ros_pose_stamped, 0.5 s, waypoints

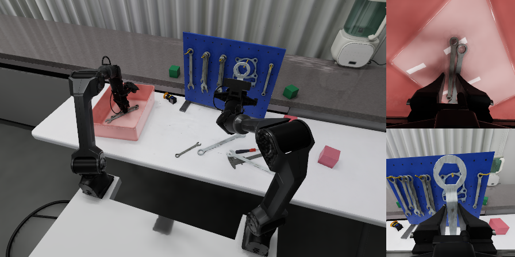R 426 -122 263, 100 1 -6, 1 -100 -1, 22. L 404 430 23, 0 -3 -100, -54 -84 2, 24. Camera -303 -180 765, 66 22 -72, 32 -95 0
right_pose: {position: {x: 0.4263, y: -0.1224, z: 0.2634}, orientation: {x: -0.729, y: 0.000, z: -0.685, w: 0.004}}
right_gripper: {position: 0.0219}
left_pose: {position: {x: 0.4037, y: 0.4300, z: 0.0231}, orientation: {x: 0.959, y: -0.282, z: 0.002, w: 0.013}}
left_gripper: {position: 0.0236}

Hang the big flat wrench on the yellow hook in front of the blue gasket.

right_pose: {position: {x: 0.4647, y: -0.1245, z: 0.2565}, orientation: {x: -0.726, y: 0.021, z: -0.687, w: -0.012}}
right_gripper: {position: 0.0000}
left_pose: {position: {x: 0.4038, y: 0.4300, z: 0.0231}, orientation: {x: 0.959, y: -0.282, z: 0.002, w: 0.013}}
left_gripper: {position: 0.0224}
